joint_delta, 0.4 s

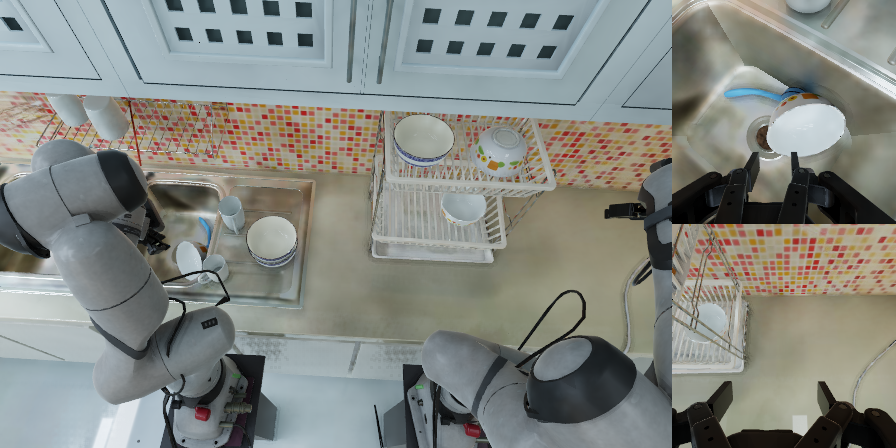R joints -16 -32 -34 -137 5 129 -51, 348 -655 394, 48 -1 -88, -1 -100 0, 88. L joints 30 23 4 -137 -54 154 138, 416 561 2, 24 -24 -94, -81 -59 -6, 38. Camera -156 -5 1109, 52 1 -85, 5 -100 2

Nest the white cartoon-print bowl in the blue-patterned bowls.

R500500500500500500500501 L525599483589478470553501
